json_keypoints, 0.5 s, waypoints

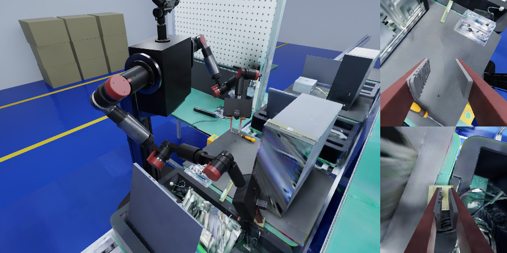R 607 -336 130, 53 -3 -85, -5 -100 0, 9. L 417 33 247, 12 -54 -83, -98 -21 -1, 34. Base. Camera 538 -850 857, -32 76 -56, 92 39 0
{"right": {"points": [542.9, -332.8, 231.2, 607.7, -322.1, 129.7, 606.2, -350.9, 129.8]}, "left": {"points": [402.4, 97.9, 347.2, 390.8, 27.0, 247.3, 443.6, 38.5, 247.6]}, "base": [0.0, 0.0, 0.000]}

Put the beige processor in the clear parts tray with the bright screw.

{"right": {"points": [542.9, -332.8, 231.2, 607.7, -322.6, 129.7, 606.2, -350.4, 129.8]}, "left": {"points": [420.8, 220.6, 387.2, 419.2, 148.1, 287.6, 471.7, 168.6, 287.7]}, "base": [0.0, 0.0, 0.001]}
